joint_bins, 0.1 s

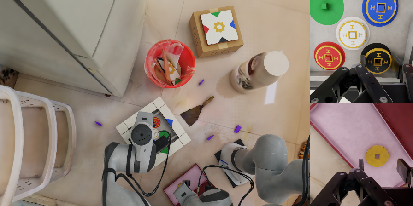R joints 58 -9 37 -169 16 160 22, 2 22 55, 0 0 -100, -85 53 0, 56. L joints -29 -1 -6 -150 0 149 -41, 358 60 100, 0 0 -100, -13 99 0, 44. Camera 373 42 1100, 8 -11 -99, -49 -87 5

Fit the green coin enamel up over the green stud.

128 128 128 128 128 128 128 163 128 129 128 128 128 130 128 10
